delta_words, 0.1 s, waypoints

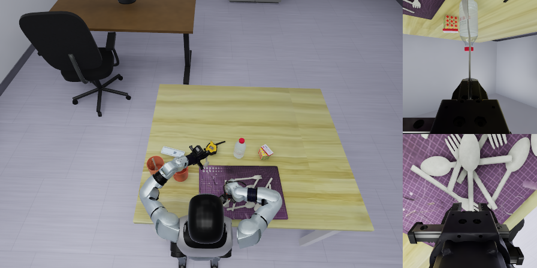R 160 1135 394, 4 100 3, 58 0 -81, 27. L 45 962 557, 80 31 52, -54 0 84, 1. Camera 1184, 1 82 57, 100 -1 0

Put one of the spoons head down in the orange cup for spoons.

R right 7 up 3 away 5 tipaway 1 cw 1 tipright 1 open 1 L down 1 tipaway 0 close 1
